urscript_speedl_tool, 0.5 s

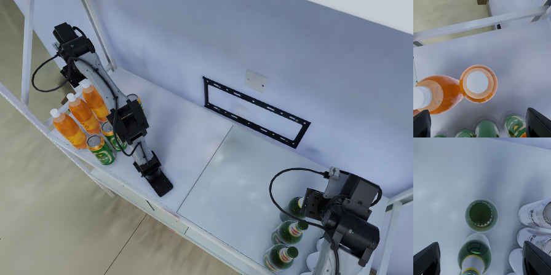R 309 706 201, 16 86 49, 95 0 -31, 66. L -449 714 665, -40 84 37, 68 0 73, 74. Camera 1029, 0 87 49, 100 0 0

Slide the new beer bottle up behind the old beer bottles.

halt
